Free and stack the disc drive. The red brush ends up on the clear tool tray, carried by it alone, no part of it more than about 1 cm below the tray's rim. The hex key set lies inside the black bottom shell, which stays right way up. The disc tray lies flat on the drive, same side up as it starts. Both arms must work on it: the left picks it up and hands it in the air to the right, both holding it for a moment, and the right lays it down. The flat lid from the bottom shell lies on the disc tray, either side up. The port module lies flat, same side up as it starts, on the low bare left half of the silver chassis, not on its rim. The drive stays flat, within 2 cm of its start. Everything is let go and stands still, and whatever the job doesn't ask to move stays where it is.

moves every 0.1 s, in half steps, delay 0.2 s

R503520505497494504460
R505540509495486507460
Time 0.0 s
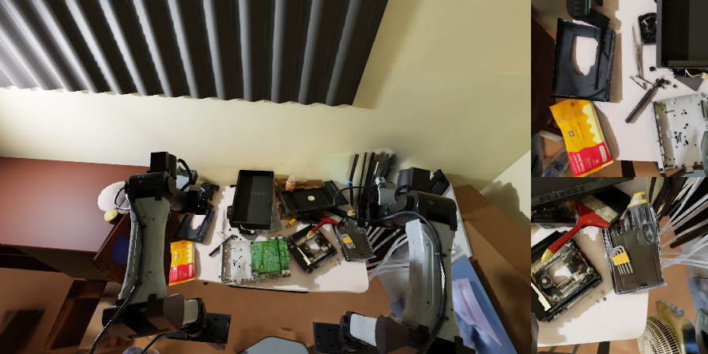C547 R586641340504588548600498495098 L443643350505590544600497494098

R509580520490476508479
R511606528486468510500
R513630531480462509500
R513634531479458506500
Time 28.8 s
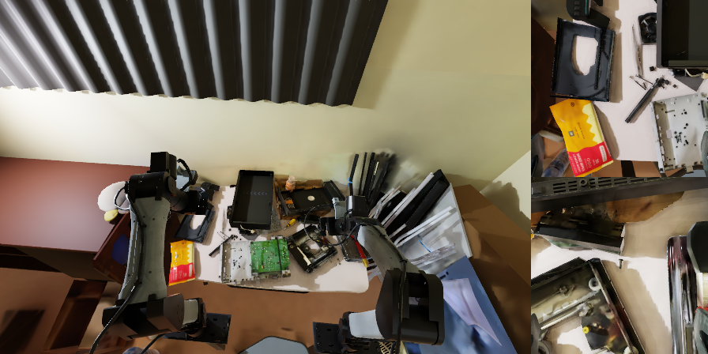C547 R563690364485582555599510511097 L443644350505590544600497494098

R484530568509534495500
R500518561509526495500
R511498555511518496500
R512488549511514496500
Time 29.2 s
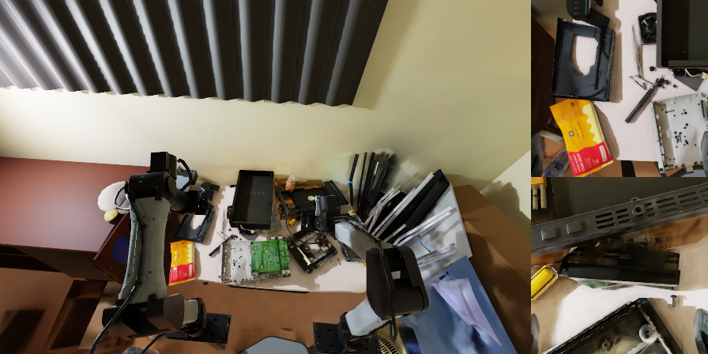C547 R555699372491582557599510501097 L443644350505590544600497494098

R511500520503510494500
R508514499497510493500
R508510499499510494500
R510506500499508494500
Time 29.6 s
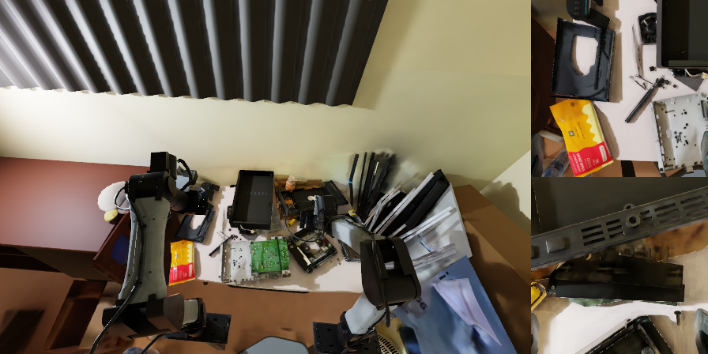C547 R555702375492582557599510498097 L443644350505590544600497494098

R508504503501508494500
R507500505501508494500
R507500505501508494500
R507500505501508494500
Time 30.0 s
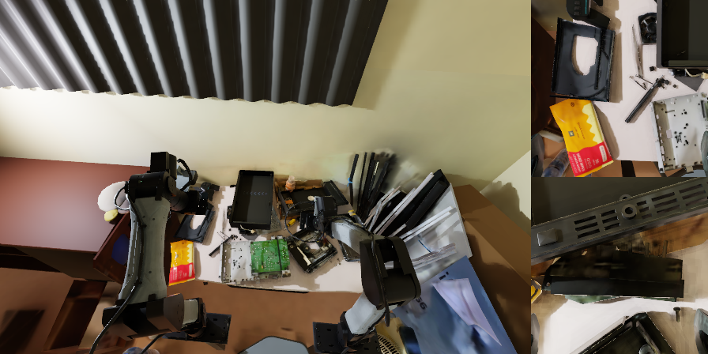C547 R555703374493582556599510497097 L443644350505590544600497494098

R507500505501508492500
R507500505501508492500
R507498505501508494500
R505498505501506494500
R505498505501506494500
R505498505501506494500
R505498505501506494500
R515484533505508493500
R522468559510508492500
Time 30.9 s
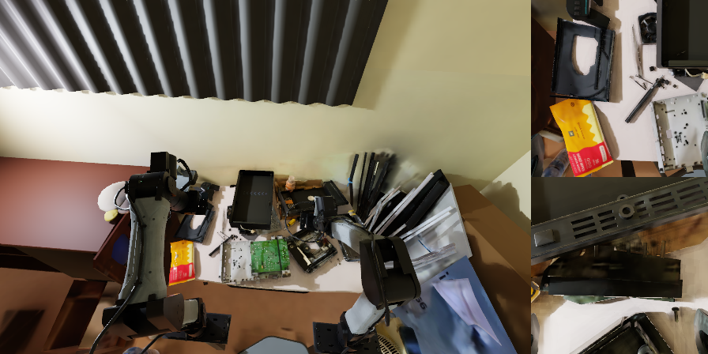C547 R556703374494582556599510497097 L443644350505590544600497494098

R521468567514508492500
R520474558514506492500
R511508520503504492500
R501532494497504495500
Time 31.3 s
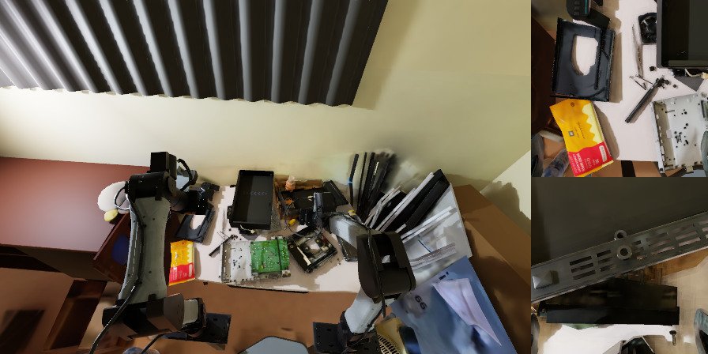C547 R556702380497581558600507495097 L443644350505590544600497494098

R497526495
R495522495499504496500
R492504511503506492500
R492490521508508491500
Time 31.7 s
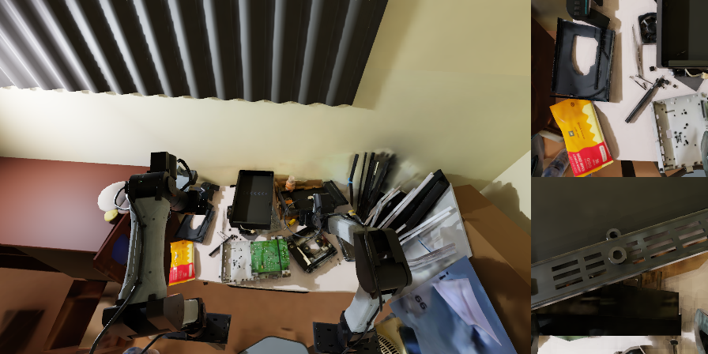C547 R556707380499582557600506494097 L443644350505590544600497494098

R496490524506512489500
R498490524504512487500
R505504507500510490500
R510512492497508491500
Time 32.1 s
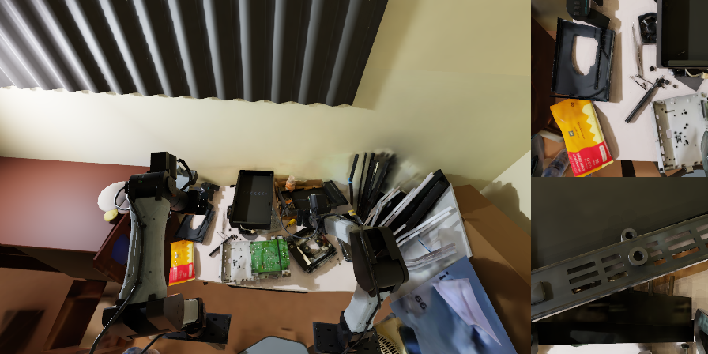C547 R555708381504582558600501492097 L443644350505590544600497494098

R509508493499506494500
R507508493499506496500
R501506496498502500500
R494506497500500502500
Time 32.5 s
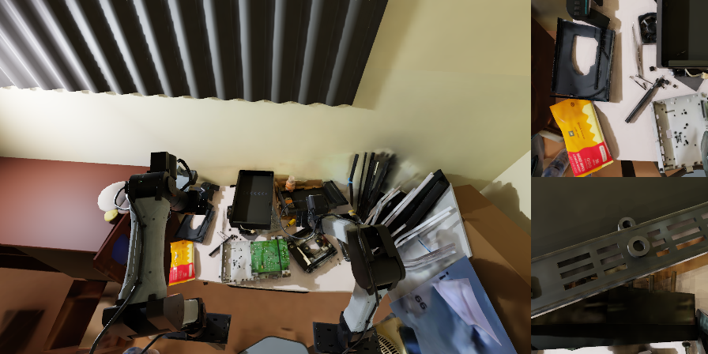C547 R555709380506582557600499490097 L443644350505590544600497494098

R492506497
R494506497
R494502499
R494502499
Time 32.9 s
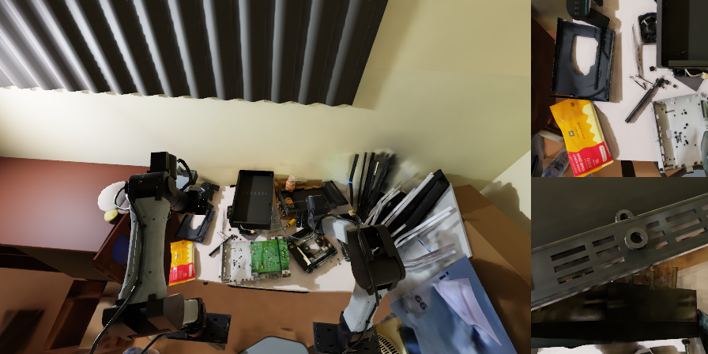C547 R555709380507582557600499490097 L443644350505590544600497494098

R494502501
R494502501
R494502501
R494502501
R494502501
R494502499
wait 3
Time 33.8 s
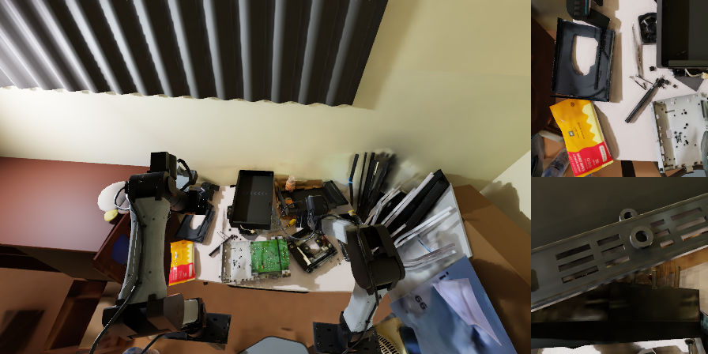C547 R555709380506582557599499490097 L443644350505590544600497494098

hold
R500500500500500500484
R502500500500500500484
R502500500500500500488
R502500500500500500488
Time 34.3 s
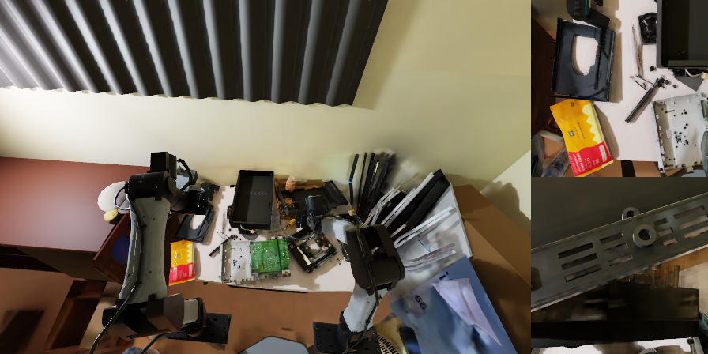C547 R555709380506582557599499490095 L443644350505590544600497494098

R502500500500500498488
hold
R504480503504488503490 L500500500500500500460
R506458503507474505490 L500500500500500500460
R507462495503464507490 L500500500500500500460
R508468487499458504490 L500500500500500500471
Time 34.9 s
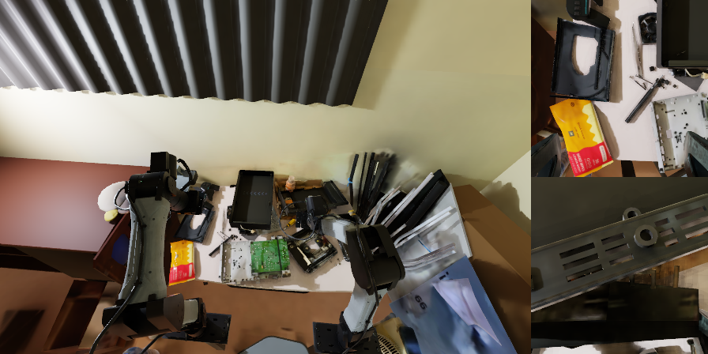C547 R554709380504582557600500494095 L443644350505590544600497494059

R505446505502460502490 L500500500500500500483
R502424521508464501490
R501422529504474501490
R503430527496482499490
